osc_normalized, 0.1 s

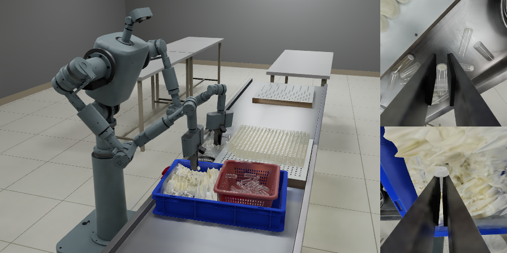R 443 -158 110, 3 8 -100, -8 -99 -8, 3. L 423 278 56, -7 -2 -100, -64 -76 6, 14. Camera 973 -1678 889, -32 88 -34, 94 34 0

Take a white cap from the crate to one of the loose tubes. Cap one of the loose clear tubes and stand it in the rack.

[0.008, 0.146, 0.078, 0.124, -0.063, 0.046, 1.00, 0.043, -0.083, 0.126, -0.112, -0.019, 0.024, 1.00]
